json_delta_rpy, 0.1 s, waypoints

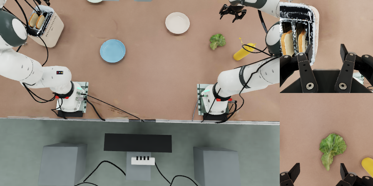R 474 -563 219, -5 -1 -100, -32 -95 3, 83. L 499 634 316, -2 -3 -100, -19 -98 3, 58. Camera -255 26 1172, 21 0 -98, 1 -100 0

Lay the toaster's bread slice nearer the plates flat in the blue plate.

{"right": {"position": {"x": -25.1, "y": 0.6, "z": -35.1}, "rotation": {"roll": 0.1, "pitch": -1.0, "yaw": 0.2}, "grip": 0.86}, "left": {"position": {"x": -21.3, "y": 39.3, "z": -22.1}, "rotation": {"roll": 1.2, "pitch": -0.7, "yaw": -0.5}, "grip": 0.65}}
